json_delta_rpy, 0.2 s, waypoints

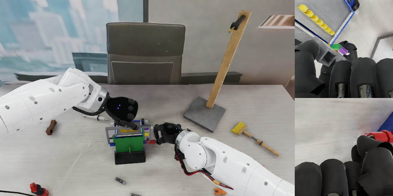R 482 -54 36, -6 79 -61, -96 11 24, 0, tips -5 -145 183, -2 -145 180, -19 -117 104, -8 -115 99, 5 -116 88. L 481 49 134, -1 1 -100, 10 -99 -1, 17, tips -13 143 197, -10 163 190, -13 122 113, 1 121 103, 13 122 90. Camera 90 -16 695, 69 -1 -73, -2 -100 0

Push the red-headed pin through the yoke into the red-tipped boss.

{"right": {"position": {"x": -7.4, "y": -22.2, "z": 11.7}, "rotation": {"roll": 0.1, "pitch": -0.1, "yaw": -0.4}, "grip": 0.14, "thumb": {"thumb_x": -2.5, "thumb_y": 2.5, "thumb_z": 2.0}, "index": {"index_x": -0.7, "index_y": -2.3, "index_z": 2.0}, "ring": {"ring_x": -0.1, "ring_y": -0.1, "ring_z": -0.1}}, "left": {"position": {"x": -0.2, "y": -0.3, "z": 0.0}, "grip": 0.00, "thumb": {"thumb_x": -0.7, "thumb_y": 0.3, "thumb_z": 0.0}, "index": {"index_x": -0.2, "index_y": 0.3, "index_z": 0.2}}}
